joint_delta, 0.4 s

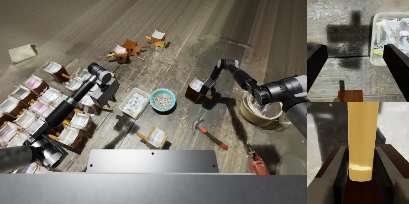R joints 160 -88 -115 10 28 61 122, 712 -364 107, 0 0 -100, -77 64 0, 18. L joints -109 -89 128 -87 -13 102 -99, 567 248 223, -1 0 -100, 87 -50 0, 48. Torso joints 64. Base. Camera 149 -3 983, 49 0 -87, 0 -100 0

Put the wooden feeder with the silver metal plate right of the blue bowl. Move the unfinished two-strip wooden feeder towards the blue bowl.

R498495436496566506498482 L498500499493499509499499 T495 B500500500
